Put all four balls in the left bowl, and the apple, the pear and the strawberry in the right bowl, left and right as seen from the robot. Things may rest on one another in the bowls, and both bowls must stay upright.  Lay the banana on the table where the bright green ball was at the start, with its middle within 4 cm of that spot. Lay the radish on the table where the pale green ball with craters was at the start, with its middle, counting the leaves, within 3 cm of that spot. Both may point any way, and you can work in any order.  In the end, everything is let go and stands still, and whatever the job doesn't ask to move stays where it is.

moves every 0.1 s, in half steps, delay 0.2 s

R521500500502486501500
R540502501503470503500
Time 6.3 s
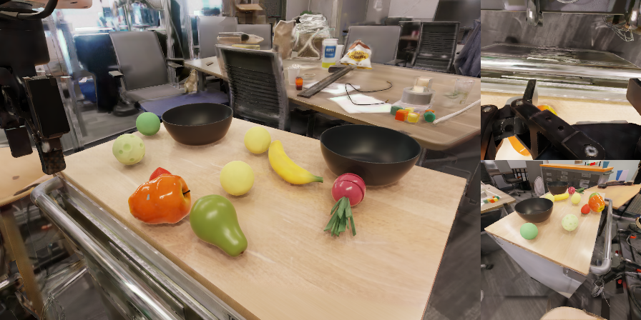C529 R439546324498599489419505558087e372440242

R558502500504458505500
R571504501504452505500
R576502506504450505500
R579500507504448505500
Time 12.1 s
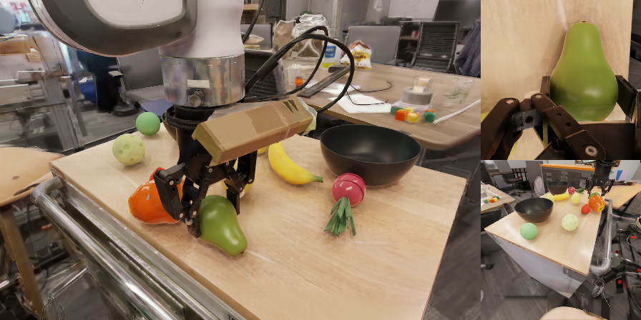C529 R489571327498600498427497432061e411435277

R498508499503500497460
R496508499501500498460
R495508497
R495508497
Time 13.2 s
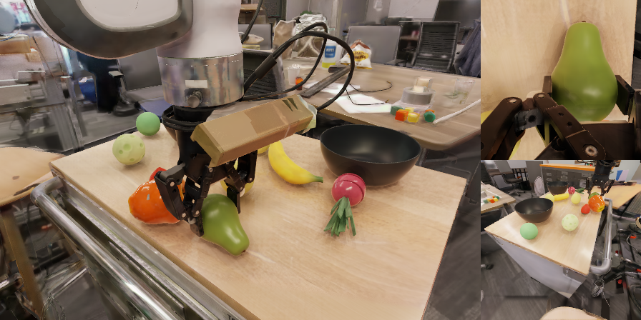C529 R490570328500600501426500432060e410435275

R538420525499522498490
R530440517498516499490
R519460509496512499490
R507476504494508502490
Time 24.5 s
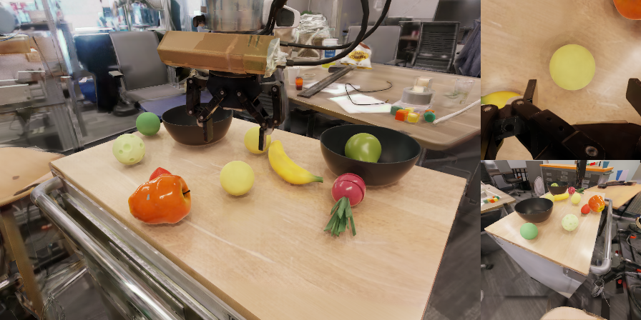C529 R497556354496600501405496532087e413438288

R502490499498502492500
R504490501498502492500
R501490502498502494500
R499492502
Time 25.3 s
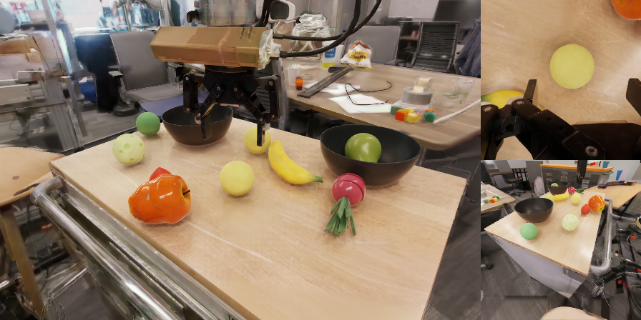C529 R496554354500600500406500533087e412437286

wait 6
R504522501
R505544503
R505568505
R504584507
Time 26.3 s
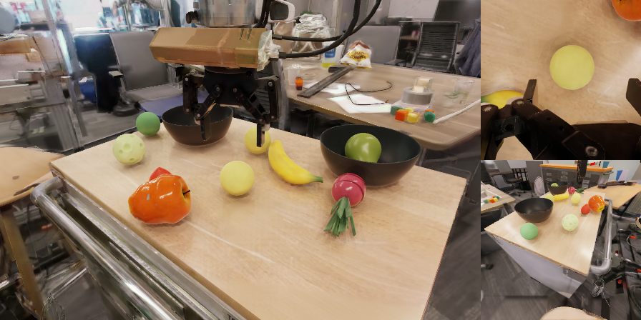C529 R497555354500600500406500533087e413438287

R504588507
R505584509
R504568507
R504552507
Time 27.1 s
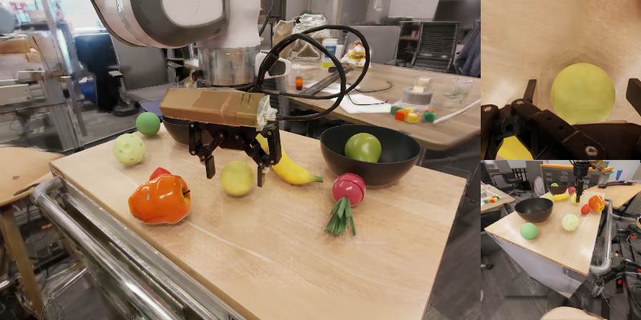C529 R497573354501600498406501534087e417442296

R502508508505496503460
R502508508505496503460
R502508508503498503460
R502506506502498501460
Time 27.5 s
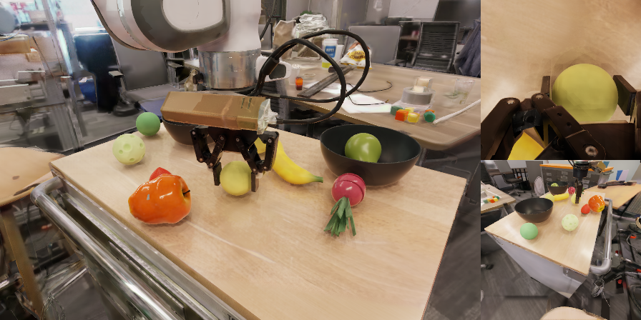C529 R497573354501600499406501533053e417442296

R501506504501498502460
R501504504500498500460
R501502504500500500460
R501502504
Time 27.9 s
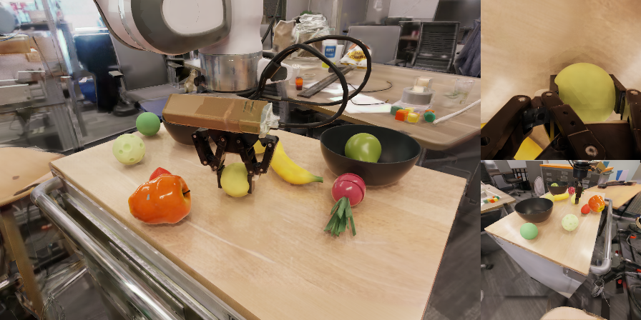C529 R497574354500600500405500533049e417442297

R501502504
R501502504
hold
R501484502
R501466502
R496448507
R489430511498504501490
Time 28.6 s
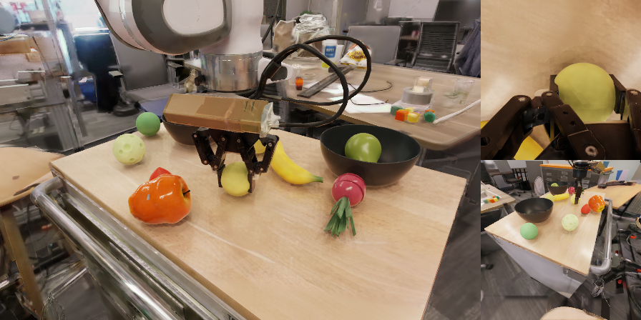C529 R497574355500600501405500532049e417442297

R478422519499506502490
R470418525496508501490
R473436516496506501490
R480456501496504499490
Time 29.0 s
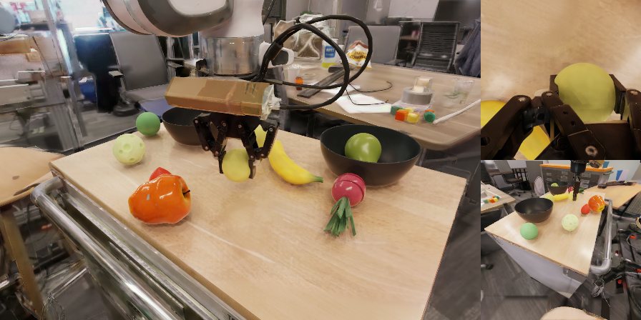C529 R497567360499600502406499533049e416441295

R486472487494504500490
R490480480494504500490
R492480479494502500490
R493480481494502500490
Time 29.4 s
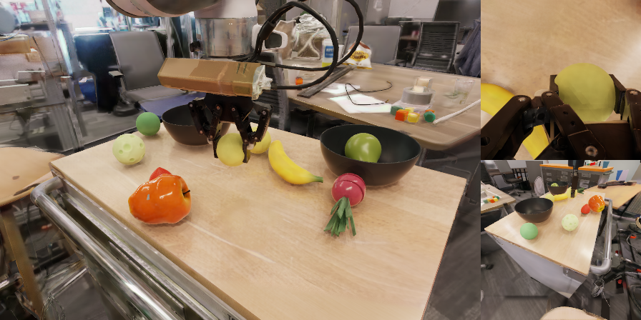C529 R495564362499600503406498534049e415440294

R494480485
R495484489
R496490493
R496498495
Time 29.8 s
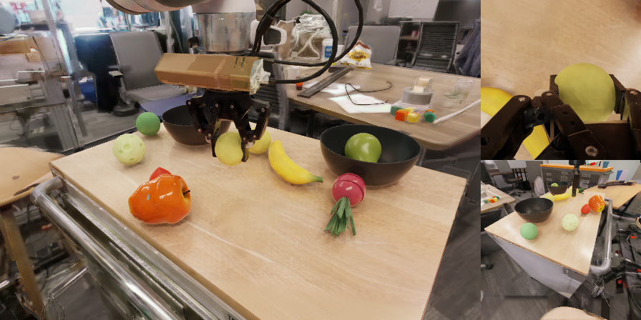C529 R495561361499600500406499535049e414440293

R495504497
R496506499
R498506499
hold
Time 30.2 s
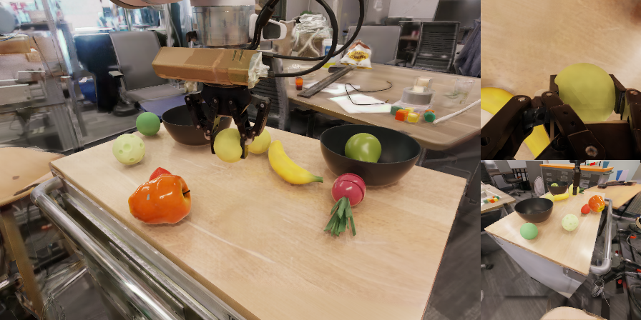C529 R494561360499600500406499535049e414439292

hold
hold
R503500503
R503500503
R503500503
R503500503
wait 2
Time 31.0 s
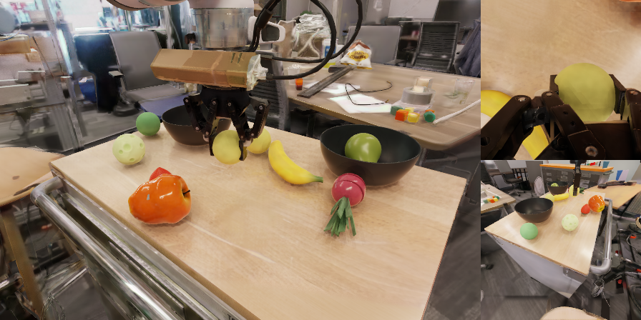C529 R494561360499600500406499535049e414439292

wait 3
R487494522500502500490
R477488544
R467482567500506500490
R460476582500508500490
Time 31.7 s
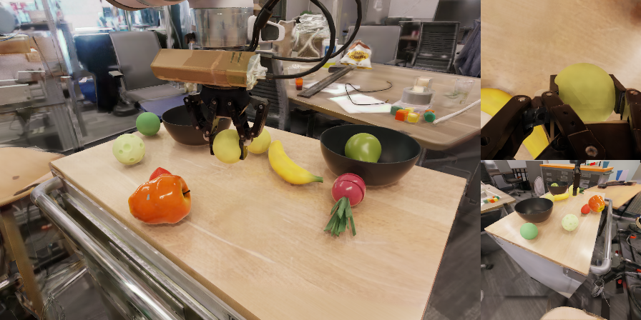C529 R493561361500600500406500535049e413439292

R460474586500508500490
R461474584498508501490
R462476581497510503490
R466478580495510504490
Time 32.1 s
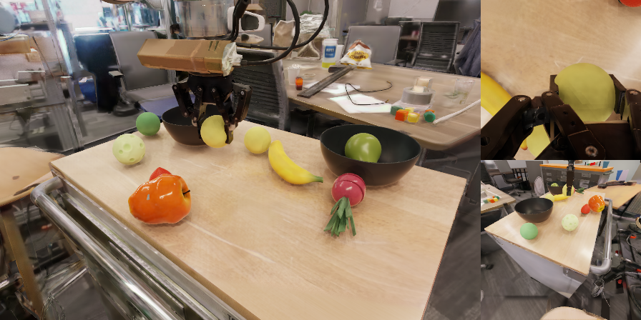C529 R486557374501600503407500538049e412440294

R467480582495510504490
R468484586493508504490
R466488588493508504490
R465492591495510504490
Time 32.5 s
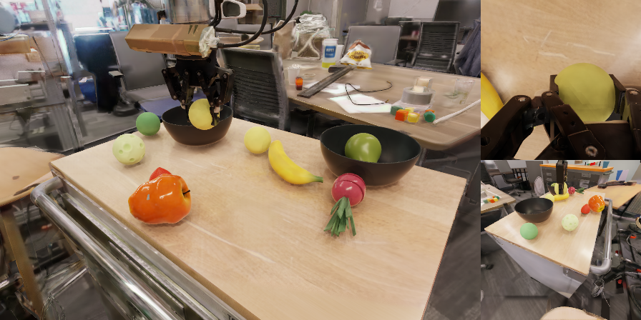C529 R480553385501600503409500541049e411441297

R465504591495510504490
R463514591495510504490
R465536584495510504490
R469554577495510505490
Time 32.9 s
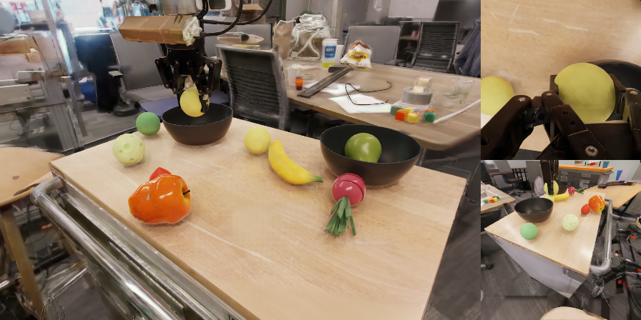C529 R474551397502600502410501544049e410443303

R480548555495508505490
R491556542497506505490
R496556532499506504490
R497554528502506506490
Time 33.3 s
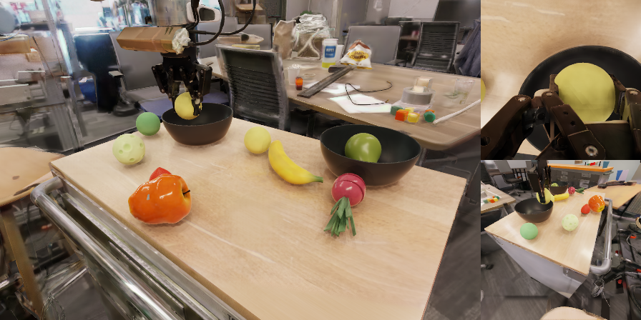C529 R469558405502600500412502547049e410447310

R497546526502504506490
R498540521502504506490
R497536519502504506490
R497532519502504506490
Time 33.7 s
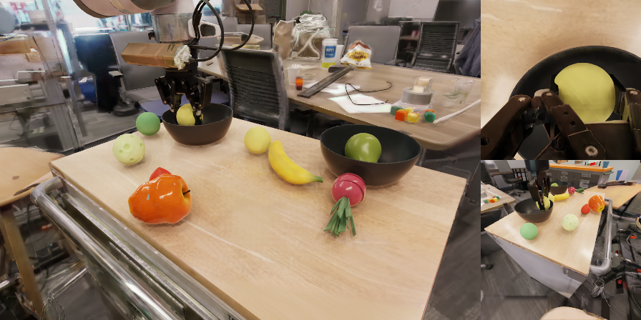C529 R469564406502600499412502547049e411449313

R499530519502504506490
R499528517502504506490
R499528517504504505490
R499528517504504505490
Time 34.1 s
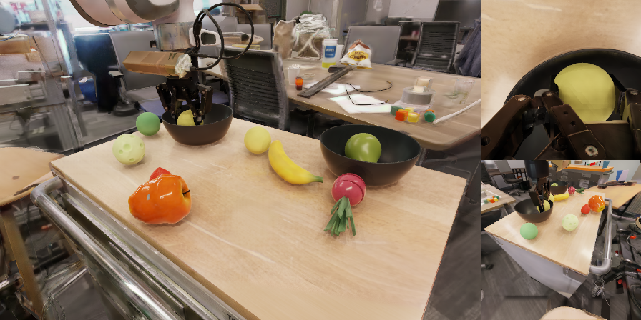C529 R469567406502600499412503547049e411450315

R498526515502504506490
R497520513502502506517
R497516513502502506517
R497512513502504506517
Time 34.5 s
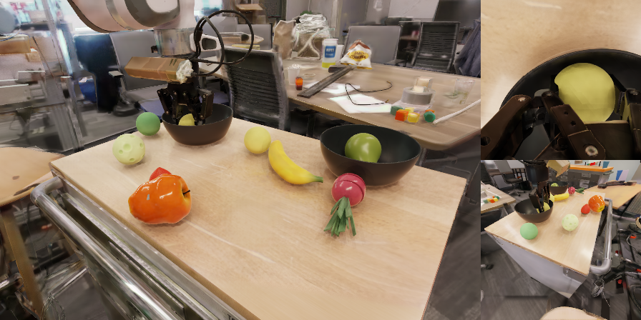C529 R470570407503600499412503548049e411451316

R497510513502504506511
R497510513502504506500
R499510513502502506500
R502508508
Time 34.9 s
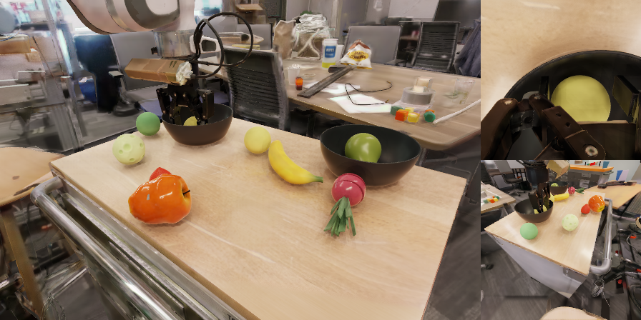C529 R469570407502600500412502548066e412452316

R504504505
hold
hold
R495496497
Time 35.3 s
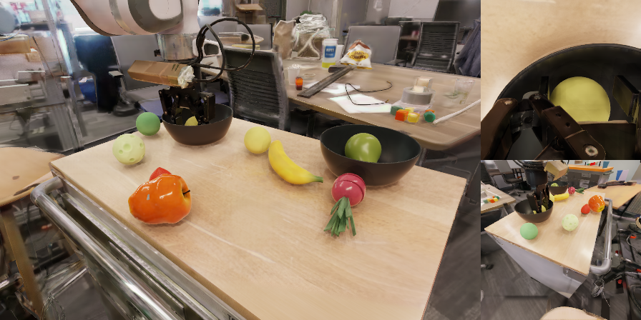C529 R470572409500600500413500550066e413453317

R495496495
R496498495
R498498494
R499498496
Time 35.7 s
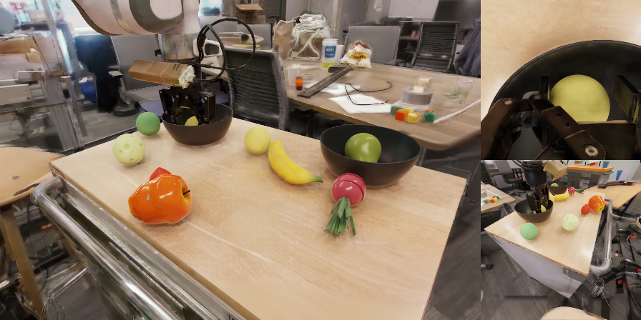C529 R469572409500600500413500549066e413453318

R499496496
R499496498
R499496498
R499496498
R499496498
R499496498
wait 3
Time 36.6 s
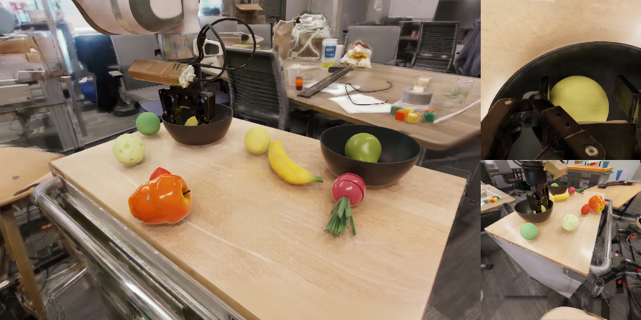C529 R469571409500600500413500548066e413453318

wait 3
R499478496
R498454494
R490432488
R483418484
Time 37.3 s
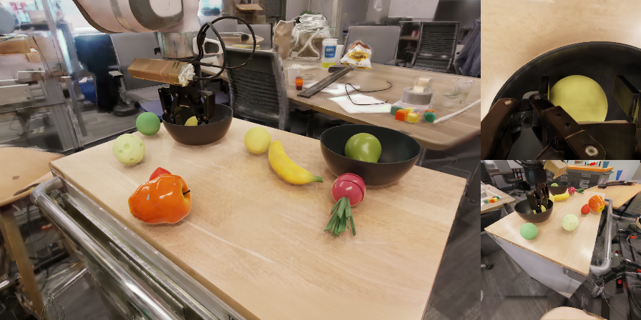C529 R469569408499600500413499548066e412452316

R469424471
R457434458
R443454445498500494507
R435468437496502495507
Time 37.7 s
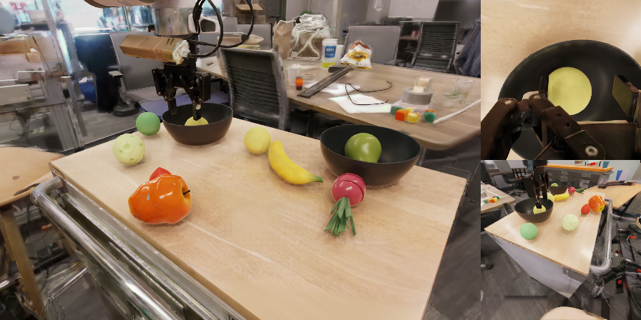C529 R466557407497600501412497548066e410447310

R429480431496504495512
R428488429498504494506
R429492431500502492512
R433496438502502491507
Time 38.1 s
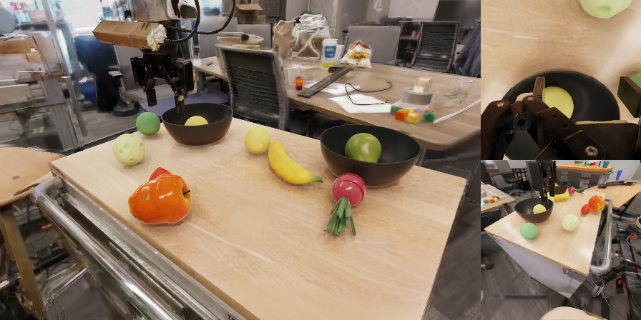C529 R456553399496600500412497548080e407441301

R447498452502502491506
R456500460502502493500
R466500468502504493500
R472502473502504491500
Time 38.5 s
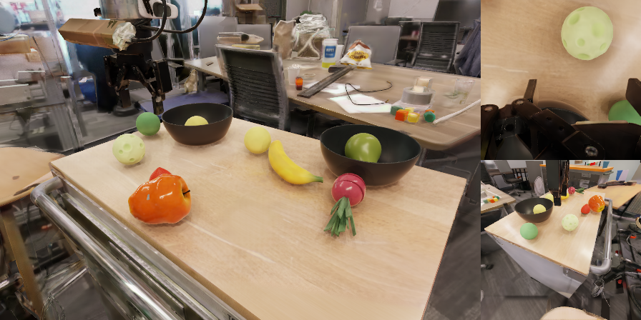C529 R447552391496600499412497547086e404438292

R475502478504502491500
R479502483504502491500
R482506486504502491500
R487510489502502491500
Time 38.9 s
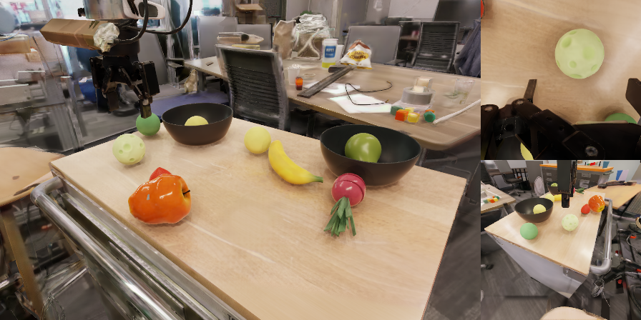C529 R444552387496600499412497548086e403436288

R490514493502502491500
R490516494502502493500
R493514498504502493500
R496508501504504493500
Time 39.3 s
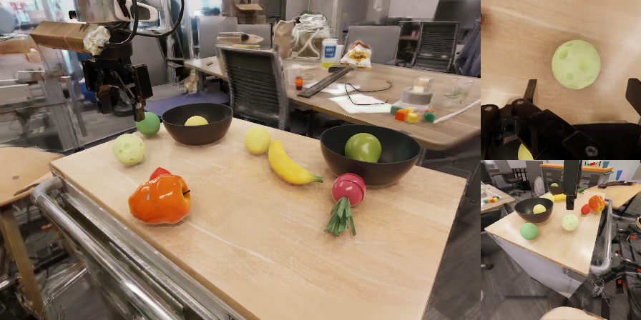C529 R441554385496600499412497548086e402436286

R497504503504504493500
R497502505502502493500
R497500505502502493500
R497502505502502493500
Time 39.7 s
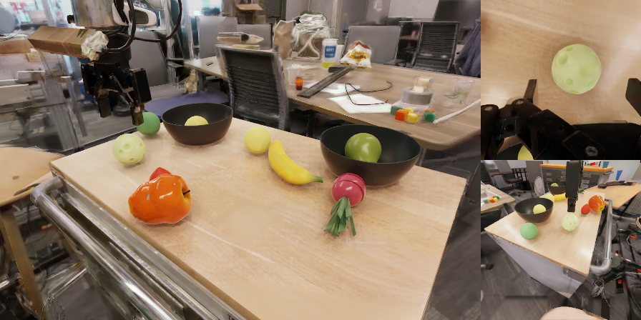C529 R441554384497600499412497548086e402435286

R499502504502502493500
hold
hold
hold
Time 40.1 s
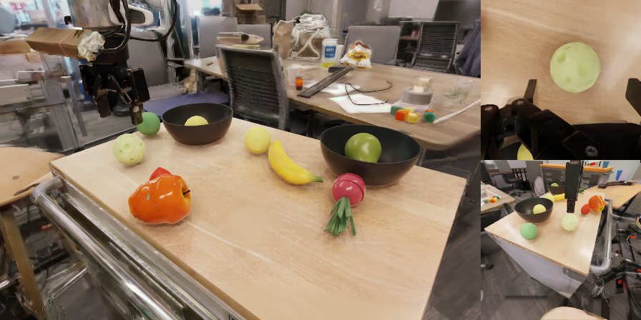C529 R440555385499600500413499549086e402435285

hold
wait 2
R501520502
R499542502
R499564502
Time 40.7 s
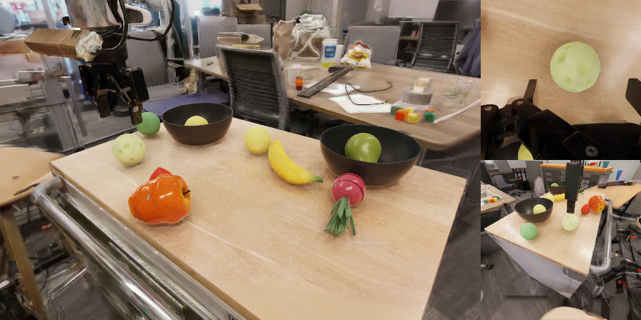C529 R440555385500600501413500549086e402435286

R499582504
R500586508
R501584510
R501568510
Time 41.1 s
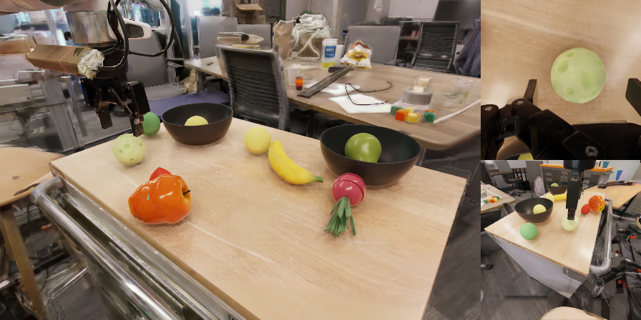C529 R440563384501600501413500549086e402436289

R501554510
R499538511
R499528511
R498520509501500504460
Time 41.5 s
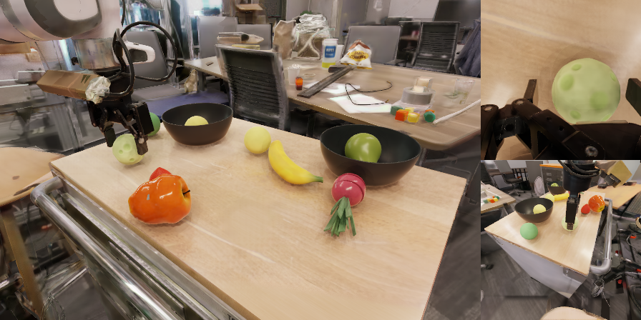C529 R441571384502600500413502548086e403438294

R498514509501500504460
R498512509499500504460
R498512507499500504460
R498512507499502504460
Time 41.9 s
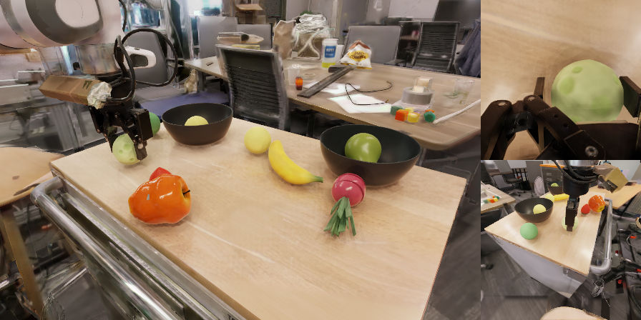C529 R440572384502600500412502548063e403438295

R498512507499502504460
R500512506499500504460
R500512506499500504460
R502510506
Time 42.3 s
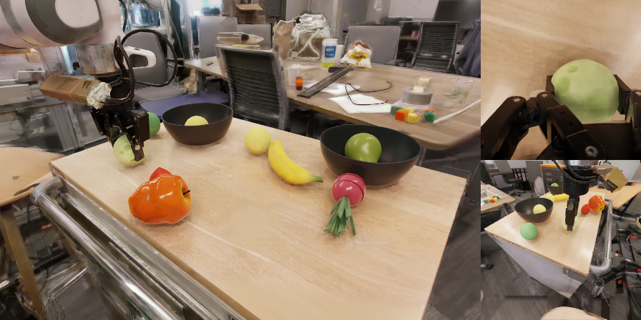C529 R440573384501600501413501549056e403438295

R502508506
R501508504
R501508502
R501492502
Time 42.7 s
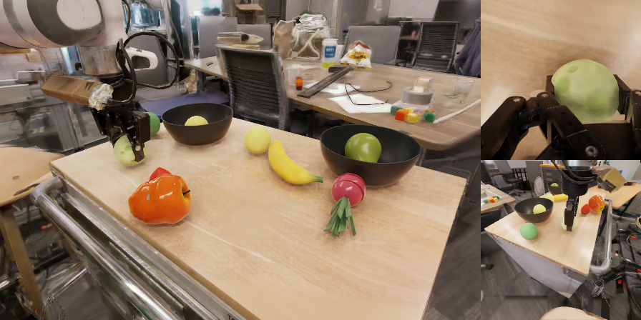C529 R440573385500600501413500549056e403439296

R500476500
R503456503
R507438502498496501490
R515424508498492501490
R520416511500490500490
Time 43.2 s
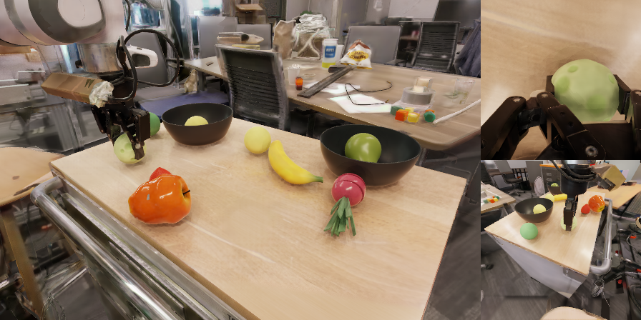C529 R440571386500600500413500549056e403439295

R518430505499492498490
R513448496
R507466490
R506474486
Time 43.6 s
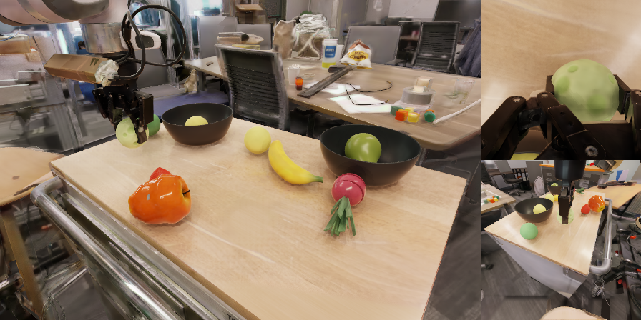C529 R442564389499600501411499546056e403438294

R506476486
R506476486
R507476488
R506482490
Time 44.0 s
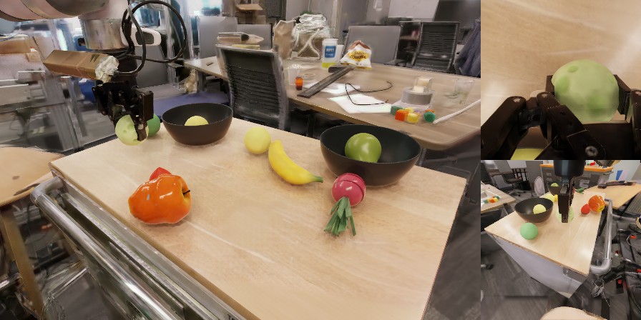C529 R442563389499600500411499546056e403438293

R502488493
R501498496
R499504496
R499508498
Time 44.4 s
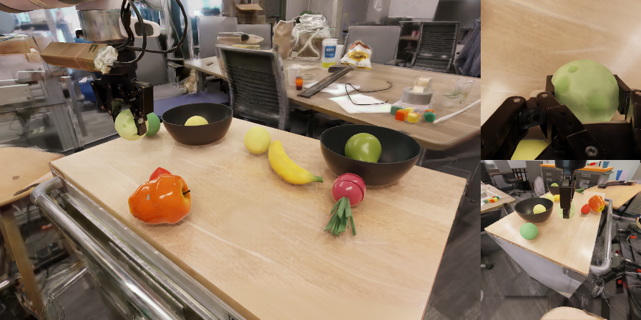C529 R443560388500600500411500545056e403437291

R498508499
R498506501
R500504500
hold
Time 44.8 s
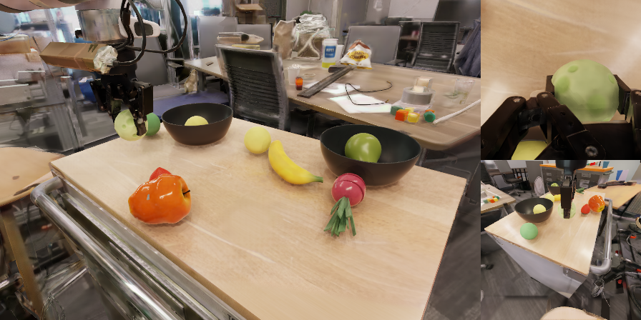C529 R442560387500600500411500545056e403437291

hold
R501502504
R501502504
R505476509502500499490
R510452512502498499490
R526440532502492499490
R540436545500488500490
R552454560499484502490
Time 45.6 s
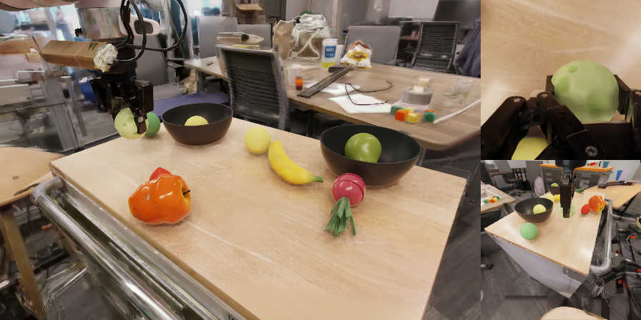C529 R444557389501600501410500545055e403437291

R561476570497482503490
R566500579495480504490
R564514588495480504490
R561520593495480505490
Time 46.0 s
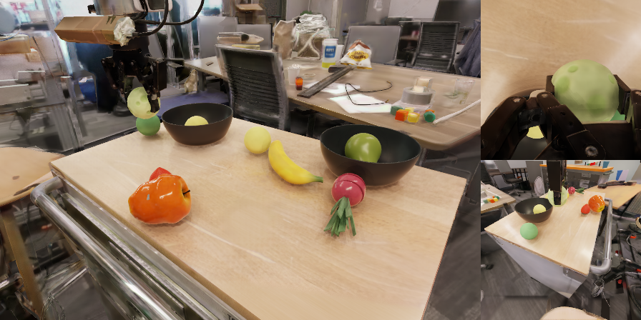C529 R452550396503600502408502539055e405439295

R560518595498482507490
R558514596498482507490
R558512596498480507490
R558516596498480509490
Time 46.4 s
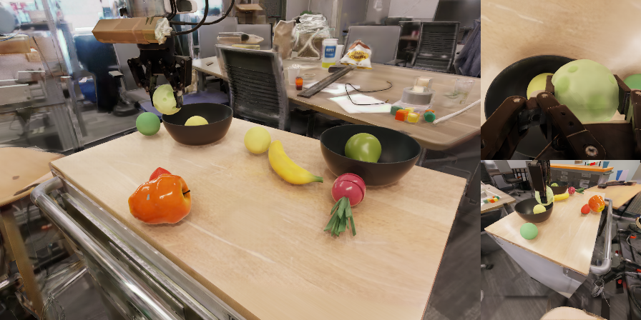C529 R462552407503600501405503531055e409444306

R556520597498480509490
R538520577500484508490
R529530567500486506490
R520536557500486506490
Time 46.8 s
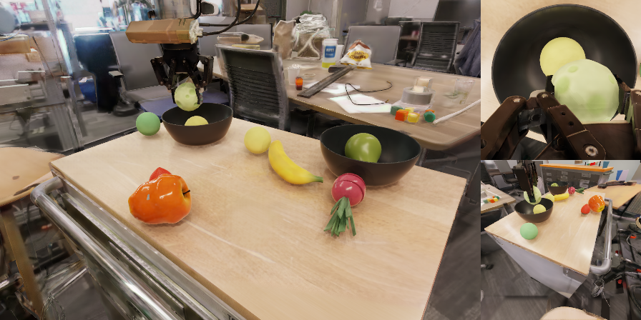C529 R471554417503600500403503524055e413452316

R514536552500486508490
R510528545500488508490
R506526536500490508490
R500524529502492508490
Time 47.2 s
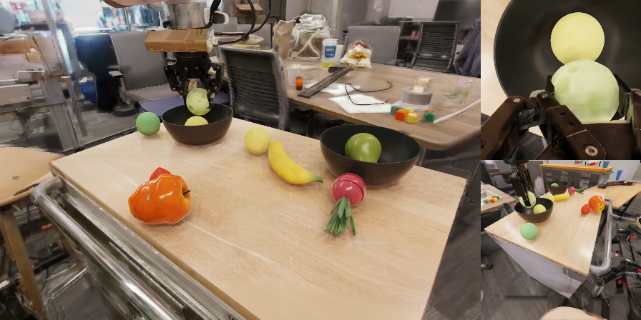C529 R474559421503600500402503521055e416457321

R494522524502492508490
R492520523502492506490
R494518524502494506490
R494518524504494505490
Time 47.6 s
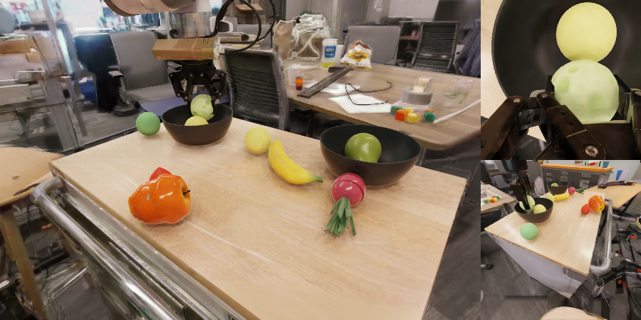C529 R476564423502600499402502519055e418461324

R494520524504494505490
R494516522504494505490
R494510522505496505515
R496506524505496505515
